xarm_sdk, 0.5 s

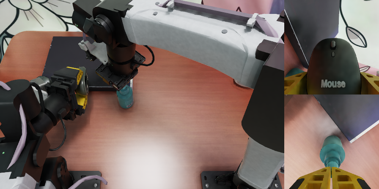R 246 78 130, 9 11 -99, 78 -62 0, 0. L 239 186 126, 85 -33 -41, 43 -1 90, 57. Camera -29 18 581, 46 1 -89, 0 -100 -1
right.set_servo_cartesian([245.7, 78.4, 129.5, 179.8, -8.2, 51.4])
right.set_gripper_position(0)
left.set_servo_cartesian([238.6, 185.7, 126.1, 114.3, 7.5, 72.2])
left.set_gripper_position(517)

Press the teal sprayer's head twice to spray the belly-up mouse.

right.set_servo_cartesian([244.2, 75.7, 162.0, 179.7, -8.7, 52.0])
left.set_servo_cartesian([248.4, 191.2, 119.7, 119.1, -4.8, 65.5])
left.set_gripper_position(467)
